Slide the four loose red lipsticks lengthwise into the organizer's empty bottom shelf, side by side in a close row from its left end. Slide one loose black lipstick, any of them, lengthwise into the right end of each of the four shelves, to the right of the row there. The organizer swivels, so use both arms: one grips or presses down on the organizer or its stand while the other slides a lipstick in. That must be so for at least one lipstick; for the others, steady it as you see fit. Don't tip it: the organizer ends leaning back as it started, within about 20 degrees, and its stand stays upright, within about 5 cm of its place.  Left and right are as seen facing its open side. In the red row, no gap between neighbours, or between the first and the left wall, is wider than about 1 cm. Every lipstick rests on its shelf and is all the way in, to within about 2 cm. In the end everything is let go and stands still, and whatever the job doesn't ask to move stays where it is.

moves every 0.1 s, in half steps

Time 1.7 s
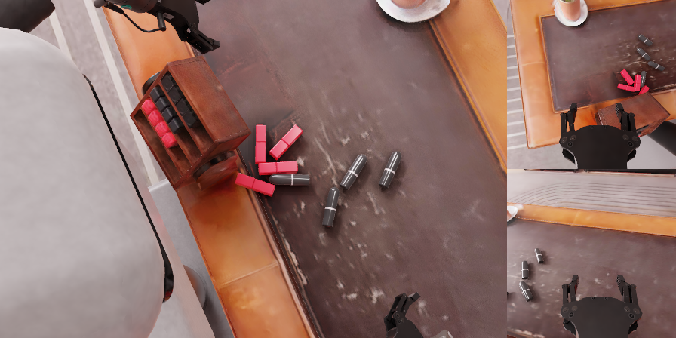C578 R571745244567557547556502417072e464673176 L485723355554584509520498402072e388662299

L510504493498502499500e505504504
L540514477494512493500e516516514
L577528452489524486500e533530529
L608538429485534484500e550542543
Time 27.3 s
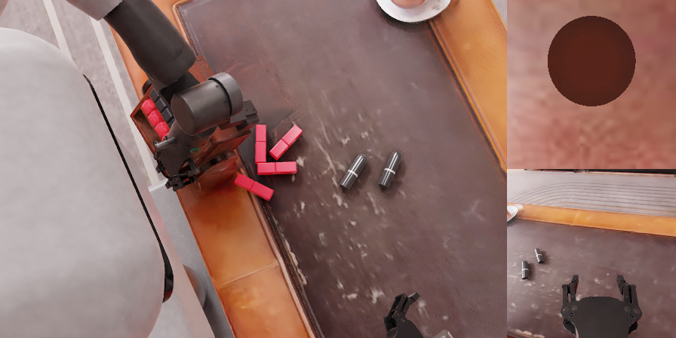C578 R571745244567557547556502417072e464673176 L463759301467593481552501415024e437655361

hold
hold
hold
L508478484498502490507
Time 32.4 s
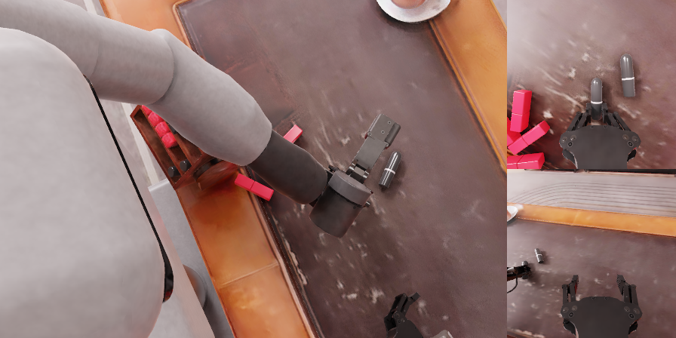C578 R571745244567557547556502417072e464673176 L546780305521593531583500444019e474672315

L495504496500500500482
L495504496500500500481
L495504496500502500481
L482484492489508504490
L467464487478512505490
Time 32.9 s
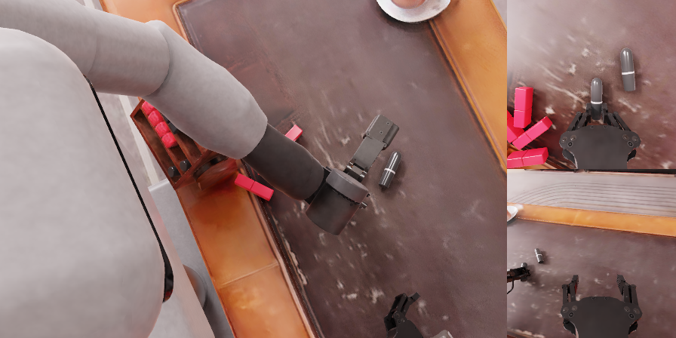C578 R571745244567557547556502417072e464673176 L544778303520594526581499441019e471672320

L449446487473514505490
L435438479470516508490e439484608
L426432474468518507490e436476600
L424430478471518504490
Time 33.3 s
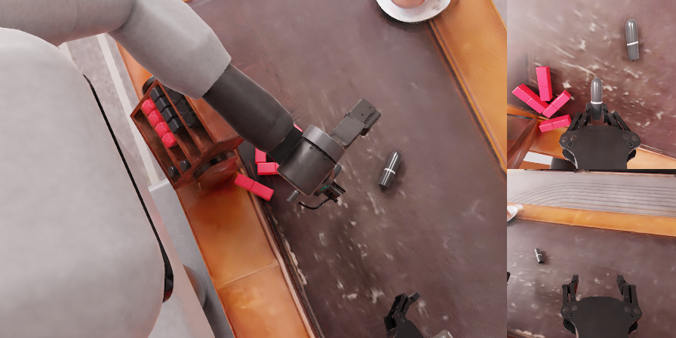C578 R571745244567557547556502417072e464673176 L530766299516599502574489434019e459669340

L418432477471516504490
L415434474473516505490
L417434475475514506490
L415434474473514505490
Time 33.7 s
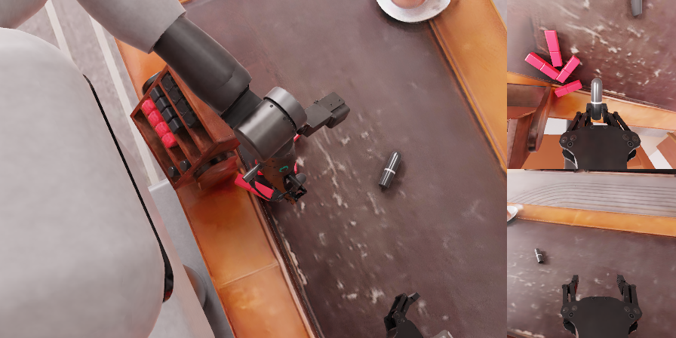C578 R571745244567557547556502417072e464673176 L512752293511598481567479429019e445663353

L416434476476514504490
L414436476478512505490
L415436474476512504490
L414438476478514505490
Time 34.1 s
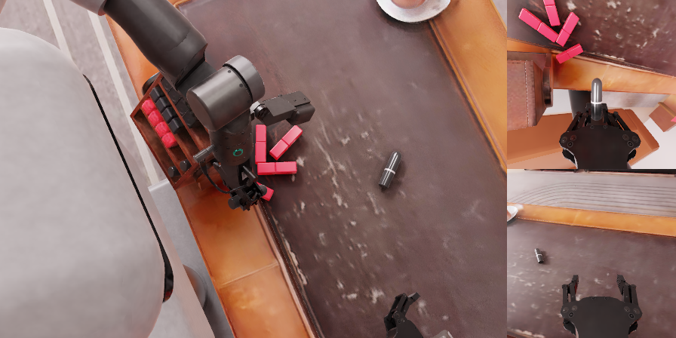C578 R571745244567557547556502417072e464673176 L494739288504593464561469427019e433654361

L418440477480512506490
L422442477480510504490
L455468488490506502490
L486490498
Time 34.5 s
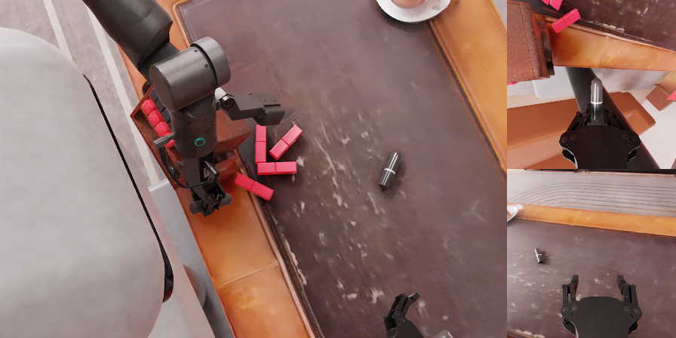C578 R571745244567557547556502417072e464673176 L482731284500589454558463427019e425646366

hold
hold
L475506519503498504490e484486506
L421520565513496515490e454454514
L377526597522494524490e437430517
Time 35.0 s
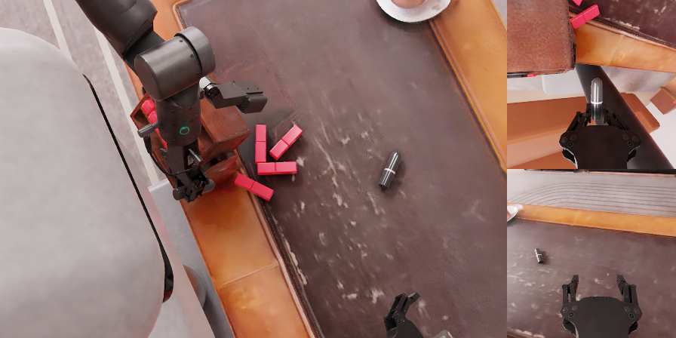C578 R571745244567557547556502417072e464673176 L472733293495591460561471426019e421641367

L394516581519496520490e450436512
L448506535507498510490e480470506
L490500507
hold
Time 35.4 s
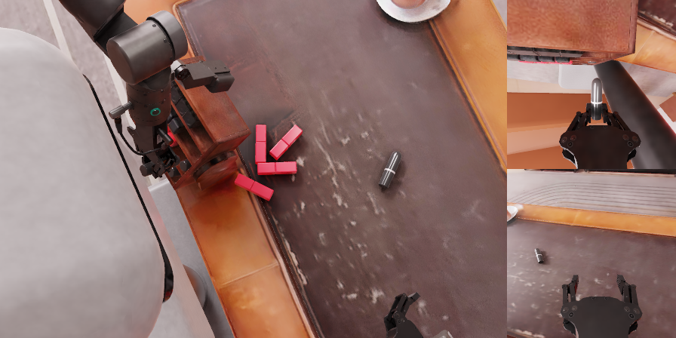C578 R571745244567557547556502417072e464673176 L462734300489593464564479426019e415634369

hold
hold
L508508506
L516514512
L523518513501500503490
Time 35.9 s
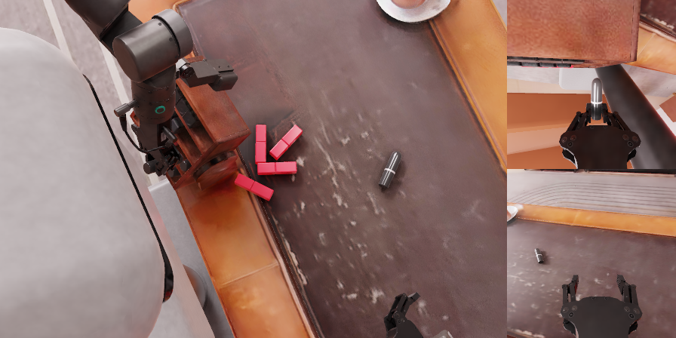C578 R571745244567557547556502417072e464673176 L464736301488593464564480426019e416635368

L525518512
L519510507
L516510508
L518514508
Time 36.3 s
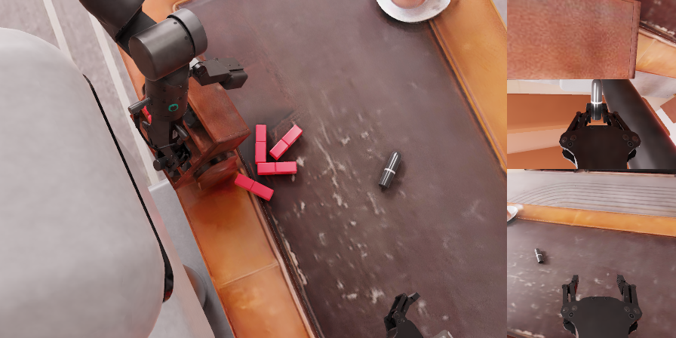C578 R571745244567557547556502417072e464673176 L467739303487593465564480426019e418639368

L523518513
L519514511
L520514509
L523516508e502522490
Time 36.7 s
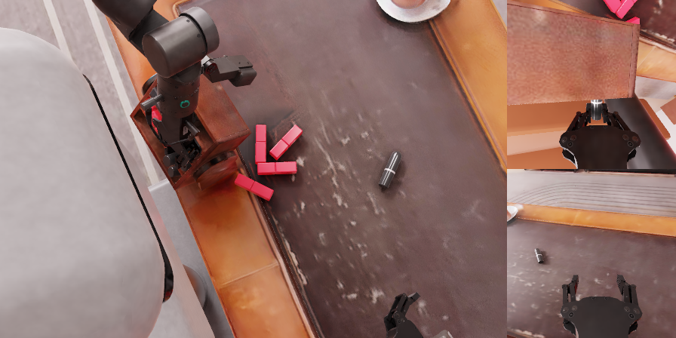C578 R571745244567557547556502417072e464673176 L470742305487593465564481426019e420641367

L522516510e501522489
L515514507
L511512505
L505508503500498500514
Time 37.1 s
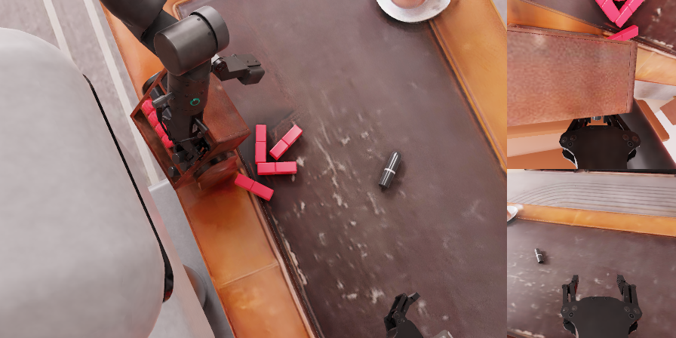C578 R571745244567557547556502417072e464673176 L473745307487593465564480426019e421644366

L504502502501498498505
hold
hold
hold
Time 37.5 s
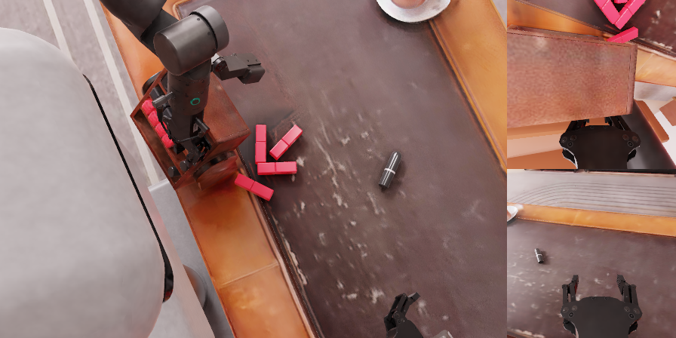C578 R571745244567557547556502417072e464673176 L473745307488593465565480426024e421644366

hold
hold
L501480503494508493507
L499458506487514485507
L511438525482518481505
